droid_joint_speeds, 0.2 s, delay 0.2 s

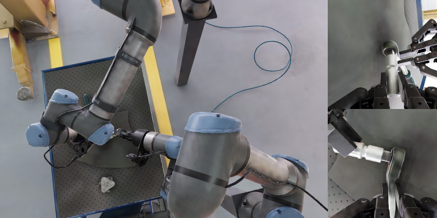R joints -43 -151 -49 -91 104 -76, 558 22 22, -40 -9 -91, 78 48 -39, 13. L joints -120 -139 -128 53 91 -91, 478 56 47, 74 -39 -54, 47 -28 84, 18. Camera 314 215 995, -5 -23 -97, -98 21 0

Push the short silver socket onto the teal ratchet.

[0.00, 0.00, 0.00, 0.00, 0.00, 0.00, 1.00, 0.02, -0.01, 0.02, -0.01, -0.01, 0.01, 1.00]
